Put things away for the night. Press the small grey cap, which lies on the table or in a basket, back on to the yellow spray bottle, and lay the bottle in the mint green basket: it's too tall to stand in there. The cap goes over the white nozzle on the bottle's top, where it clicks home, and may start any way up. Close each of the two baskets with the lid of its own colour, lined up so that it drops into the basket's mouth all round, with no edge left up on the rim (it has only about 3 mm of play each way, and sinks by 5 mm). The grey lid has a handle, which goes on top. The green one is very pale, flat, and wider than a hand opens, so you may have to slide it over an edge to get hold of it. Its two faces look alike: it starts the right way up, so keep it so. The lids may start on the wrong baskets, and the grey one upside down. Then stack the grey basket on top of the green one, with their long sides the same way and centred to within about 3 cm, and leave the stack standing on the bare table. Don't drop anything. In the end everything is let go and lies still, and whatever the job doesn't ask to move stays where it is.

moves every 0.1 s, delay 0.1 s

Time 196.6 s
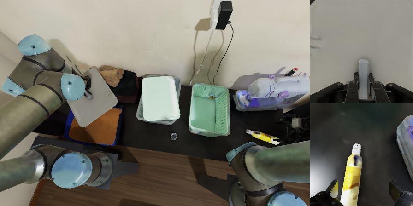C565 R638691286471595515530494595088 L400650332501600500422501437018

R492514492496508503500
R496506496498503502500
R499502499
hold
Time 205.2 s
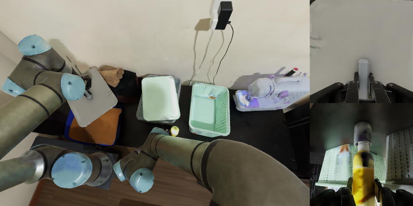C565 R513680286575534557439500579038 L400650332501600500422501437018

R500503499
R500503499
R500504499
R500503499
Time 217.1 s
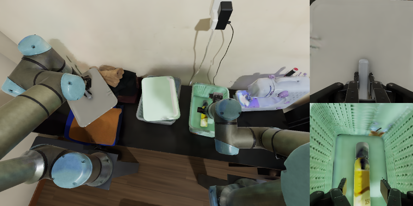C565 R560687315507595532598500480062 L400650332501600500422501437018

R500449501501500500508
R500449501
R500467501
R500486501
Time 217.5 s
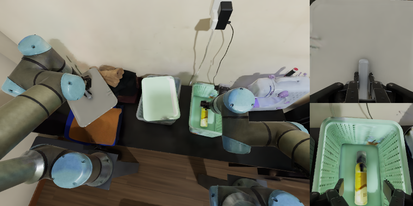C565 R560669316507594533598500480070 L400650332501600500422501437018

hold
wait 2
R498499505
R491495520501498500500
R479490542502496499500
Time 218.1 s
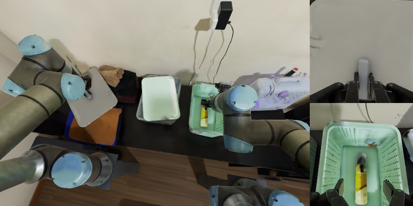C565 R559667317507594533598500480070 L400650332501600500422501437018

R465488561504494498500
R450489574505493498500
R436494581506492499500
R422500582506492499500
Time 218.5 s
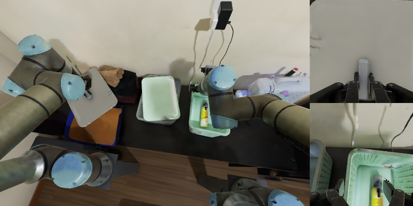C565 R545663340506592538599499487070 L400650332501600500422501437018

R411507577506492499500
R405513566506492500500
R407517553506493501500
R416519539505494501500
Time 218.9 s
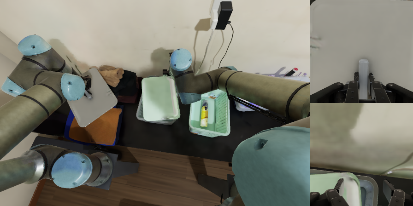C565 R513666367502589546600499498070 L400650332501600500422501437018

R433517527504495500500
R457512515502497500500
R481505506
R496501501
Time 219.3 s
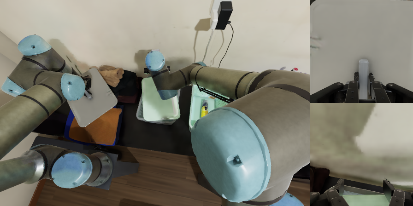C565 R490671376498587550600500503070 L400650332501600500422501437018

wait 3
R501506501
R501512503
R501515503
R501512502
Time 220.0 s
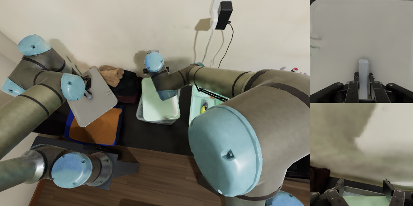C565 R490674377499587550600500503070 L400650332501600500422501437018

R501509501
R501506495
R501503488
R501500487
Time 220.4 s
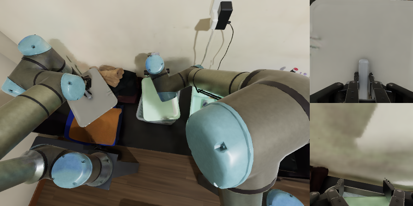C565 R490677376499587550600500503070 L400650332501600500422501437018

R500498487
R500499487
R500499488
R500498488
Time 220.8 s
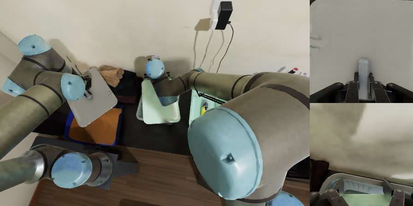C565 R490677371499587550600500503070 L400650332501600500422501437018

R500498486
R500498487
R500479495
R500460501500500499500
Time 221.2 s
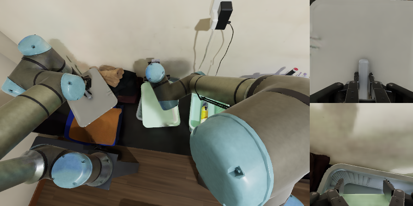C565 R491677367499587549600500503070 L400650332501600500422501437018

R502452487498503493481
R503460471496506488481
R504465457495508485462
R505466456495508485478
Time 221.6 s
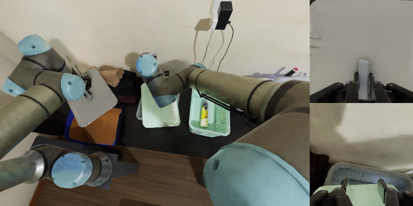C565 R492662360510588546599490498052 L400650332501600500422501437018

R505466454495508485462
R505466454495508484479
R502478471497505490482
R500490488499502496500
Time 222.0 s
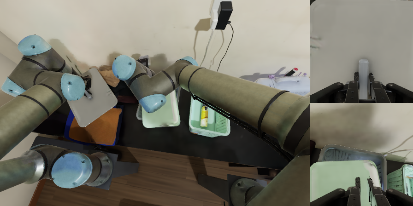C565 R493651343531587538595470490013 L400650332501600500422501437018

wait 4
R502501498500500499500
R507505493499501496500
R515511484499502491500
R522516474499503486500
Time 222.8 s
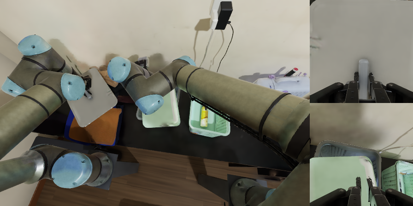C565 R495650340536586537593466489012 L400650332501600500422501437018

R529519467500502481500
R533517463501501476500
R536514461503499473500
R537509461505497470500
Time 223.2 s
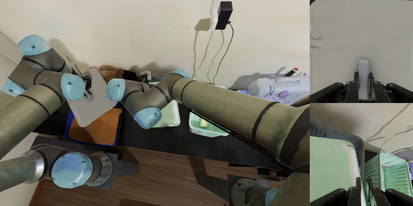C565 R506656329557574536581444486012 L400650332501600500422501437018

R535503462507494469500
R529497466509489468500
R521492470510484468500
R512490474511480469500
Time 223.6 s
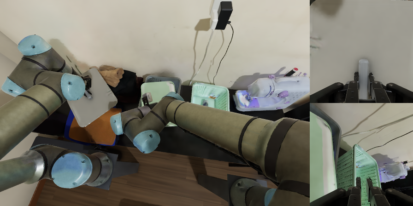C565 R518656315577542549555418486012 L400650332501600500422501437018

R500490477511476471500
R489493478510471474500
R479498478508468476500
R472505477505467479500
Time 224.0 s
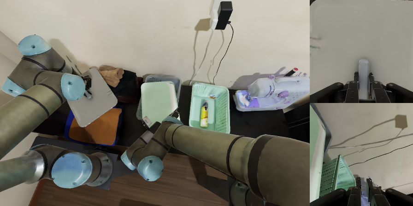C565 R517652307565507576526405486012 L400650332501600500422501437018

R467512475503467482500
R466518472500467485500
R467523470497469488500
R471526469496472490500
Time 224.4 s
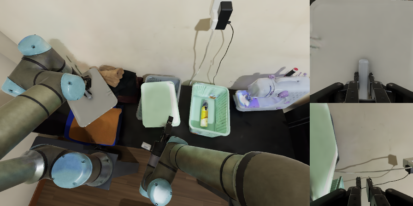C565 R506657297528493596510401490012 L400650332501600500422501437018

R476526470495476492500
R481523472495480494500
R486519478495486495500
R492513486497491497500
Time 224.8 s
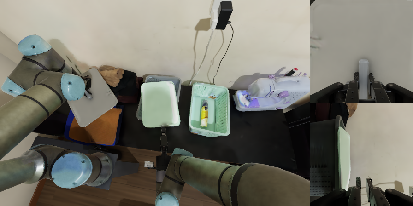C565 R497665287498498600502400498012 L400650332501600500422501437018

R498507494499496498500
R500502498
hold
hold
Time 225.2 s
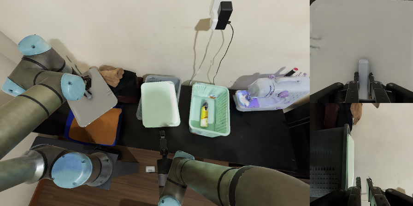C565 R496667284492500600500400500012 L400650332501600500422501437018

hold
R500506502499500500510
R500512505499500500510
R499516507500500500510
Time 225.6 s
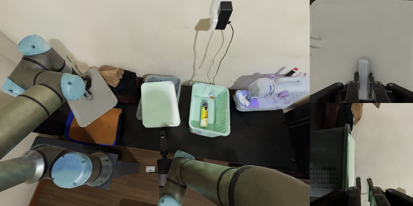C565 R496668285492500600500400500017 L400650332501600500422501437018

R499515507
R499515507
R499512506
R499507510
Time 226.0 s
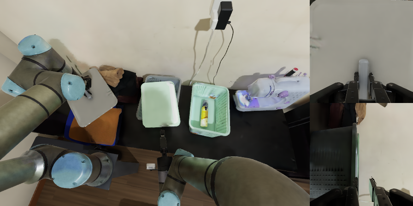C565 R496674287493500600500400500022 L400650332501600500422501437018

R499502513
R499501516
R499501514
R499501512
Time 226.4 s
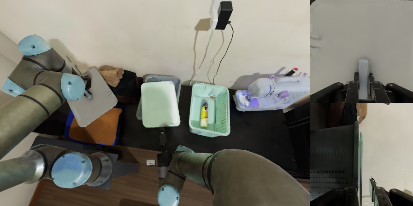C565 R495675292492500600500400500022 L400650332501600500422501437018

R500501507499500500478
R500501503499500500478
R500500500500500500479
R499499500500500500495
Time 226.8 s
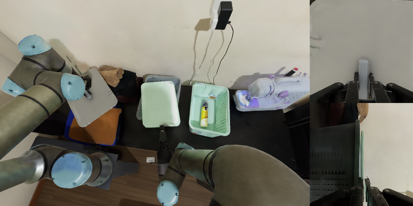C565 R495675294493501600500400501004 L400650332501600500422501437018

hold
hold
hold
hold
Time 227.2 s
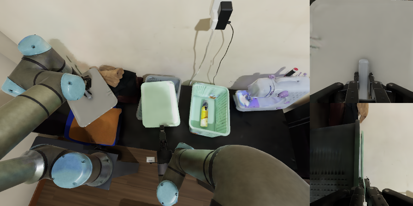C565 R495675294493501600500400501004 L400650332501600500422501437018

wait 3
R500480500
R500460500
R500465500
R501486500
hold
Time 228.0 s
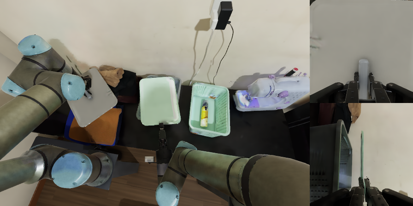C565 R495665294492501600500400501004 L400650332501600500422501437018

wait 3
R514501502500502500497
R550502505499507500497
R595502504498512500497
R625502494496516500497
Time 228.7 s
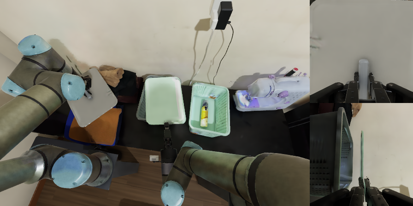C565 R506666295498501600500400501004 L400650332501600500422501437018

R629502479496517500497
R610502470496516500497
R573501474498511500497
R532500487499505500497
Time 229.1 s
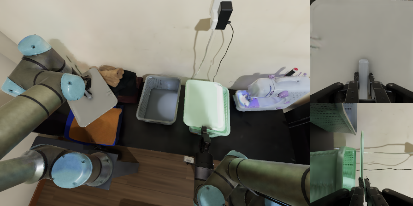C565 R550666288518506598500400506004 L400650332501600500422501437018

R507500497
hold
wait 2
R500505503
R500511505501500501497
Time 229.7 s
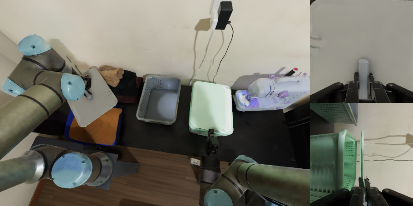C565 R555667286520507598501400507004 L400650332501600500422501437018

R501512505
R501509502
R500506500
R500503499494501501514
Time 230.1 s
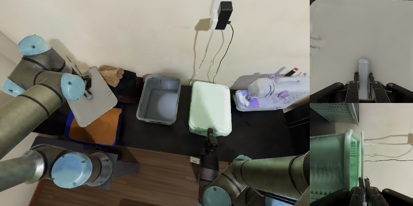C565 R555670287520506598502400506004 L400650332501600500422501437018

R500499500489501503500
R500495500485502504510
R500496500485502504500
R499497496488502503500
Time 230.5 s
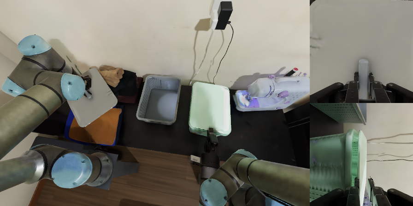C565 R555670287522521595505402520015 L400650332501600500422501437018

R498498493492501502500
R497499490494500501500
R498499490494501501500
R498482488496501501500
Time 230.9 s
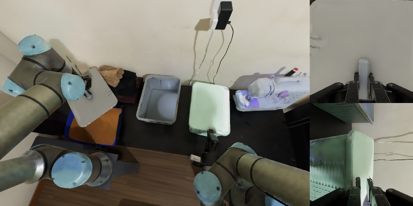C565 R554670284522532592507405531014 L400650332501600500422501437018

R497465486
R497470490
R499488496
hold
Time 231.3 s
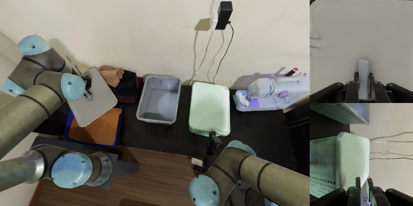C565 R553661280523534591508406533014 L400650332501600500422501437018

hold
hold
hold
R498500501499499500500
R490501506497498500500
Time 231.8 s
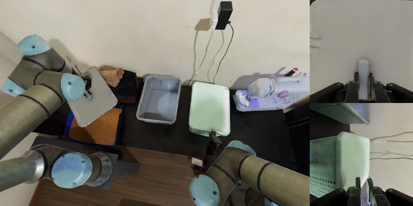C565 R553661280523534591508406533014 L400650332501600500422501437018

R480502512494497500500
R469504519491497501500
R462505523488496501500
R455507527486495501500
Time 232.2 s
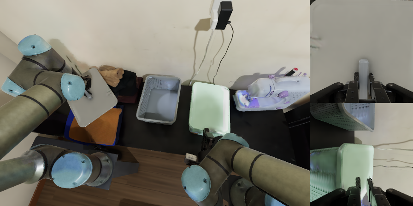C565 R545662285519542589507409541014 L400650332501600500422501437018

R450509528484494501500
R447510527481495502500
R446511525479496503500
R447511523478497503500
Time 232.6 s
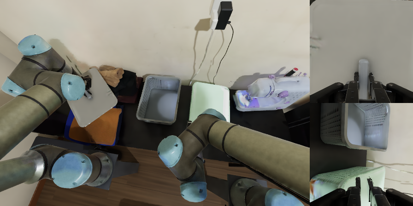C565 R527665295512561579506421561014 L400650332501600500422501437018

R448511520477497503500
R451509516476498504500
R454507512476500504500
R458505508477501504500
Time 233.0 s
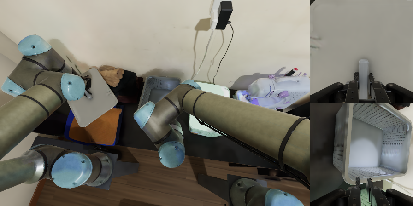C565 R508669302507582557506442581014 L400650332501600500422501437018

R461503505478502503500
R466501502479503503500
R470499500481504503500
R476497499483504503500
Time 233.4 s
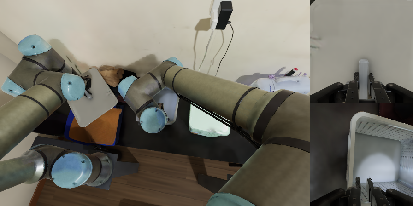C565 R493669304504595532511468594014 L400650332501600500422501437018

R481497498486503502500
R486497498490502501500
R491499499494502501500
R496499500
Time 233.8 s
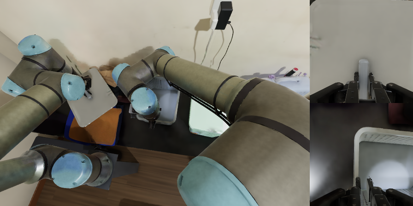C565 R487668303502599516515484598014 L400650332501600500422501437018

hold
hold
hold
hold
R501506500500500499517
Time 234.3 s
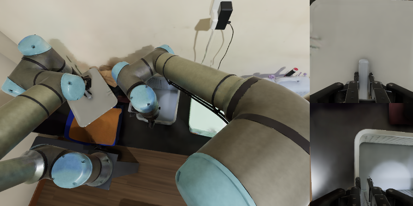C565 R486668303502599515516485598014 L400650332501600500422501437018

R501513500500499499517
R501512500500499500516
R500512499500499500521
R500513500500500500518
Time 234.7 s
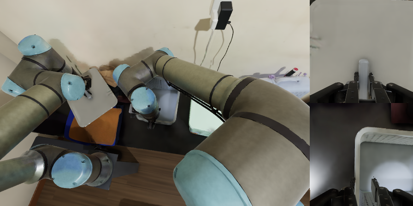C565 R486671303502599515515485598031 L400650332501600500422501437018

R500511500500500499517
R500511499500500500506
R500513499
R500517500
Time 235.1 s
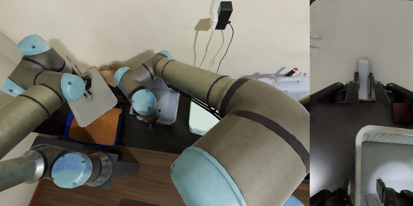C565 R486675303503599515515485598050 L400650332501600500422501437018

R500517500
R501515500
R501514500
R500513500
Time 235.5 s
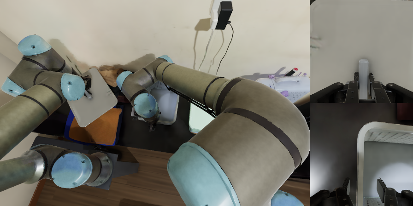C565 R486681303502599515515485598050 L400650332501600500422501437018

R500512500
R500509499
R500505499500500500460
R500502499500500500460
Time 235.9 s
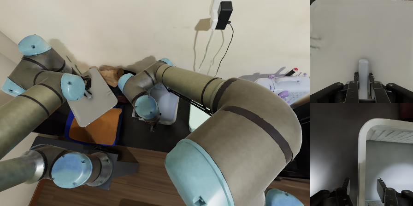C565 R486685303502599515515485598050 L400650332501600500422501437018

R500501499500500500460
R500501499500500500468
R500500500500500500484
R500500500500500500488
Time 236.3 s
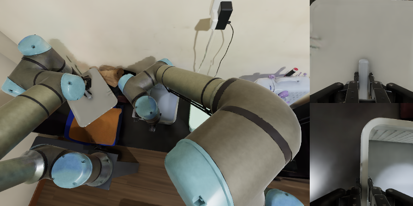C565 R486685303502599515515485598013 L400650332501600500422501437018

R500500500500500500488
R500500500500500500488
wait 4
R499485498
R499470495
R499473496
R499488499
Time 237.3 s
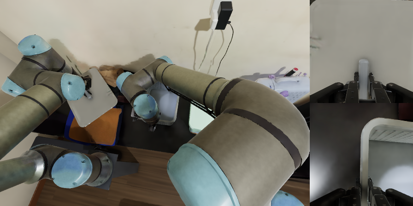C565 R486679302503599515515485598013 L400650332501600500422501437018

hold
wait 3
R501480497
R502460493502500499490
R503445491503500499490
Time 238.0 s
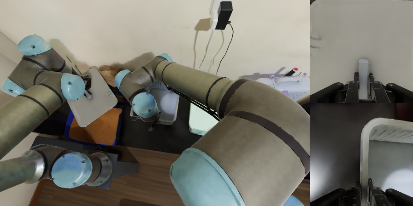C565 R486674301503599515515485598013 L400650332501600500422501437018

R503446491504500500490
R508449492503500500490
R512451491
R523457491502500500490
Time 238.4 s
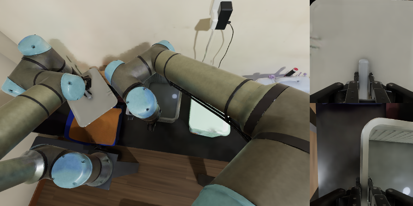C565 R488655298503598519515481597013 L400650332501600500422501437018

R530461491
R538465490
R540467490
R527480493
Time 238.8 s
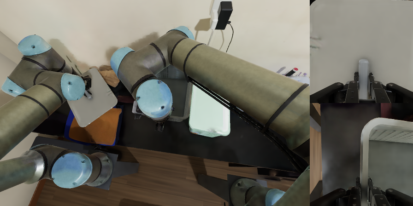C565 R499641294503598520515480597013 L400650332501600500422501437018

R512492497
hold
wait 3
R509499502
R531499505
